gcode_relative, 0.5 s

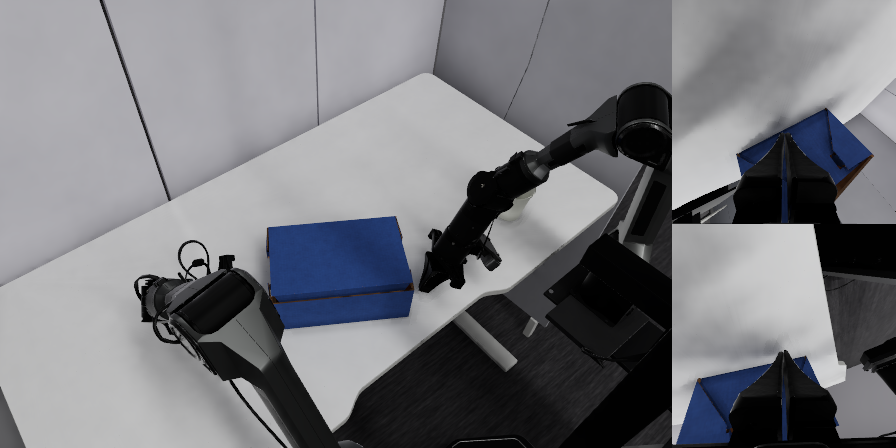R 214 -63 26, 4 48 -88, -85 48 22, 0. L 390 205 28, 5 -71 -71, 75 -44 50, 0. Camera -128 424 879, 51 -40 -76, -62 -79 0

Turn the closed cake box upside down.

T1 G91 G1 X0.5 Y-0.5 Z2.6 A0.0 B-0.4 C-0.2 S0.0
